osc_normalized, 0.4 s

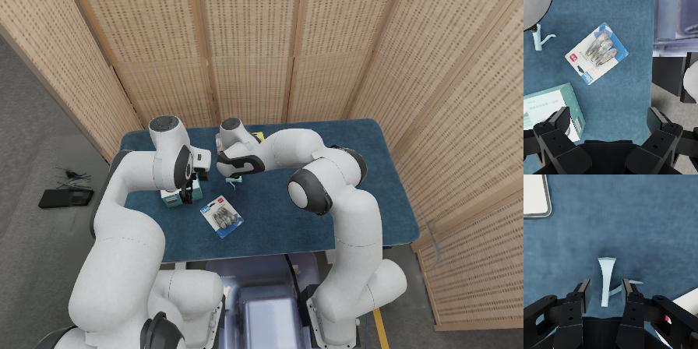R 541 122 77, -1 0 -100, -99 -15 1, 35. L 326 250 315, -3 -1 -100, -100 -2 3, 85. Camera -109 41 1140, 51 -3 -86, -1 -100 3

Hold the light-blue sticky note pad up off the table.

[0.000, -0.004, -0.174, 0.000, 0.000, 0.000, 0.19, 0.000, 0.000, 0.000, 0.000, 0.000, 0.000, -1.00]
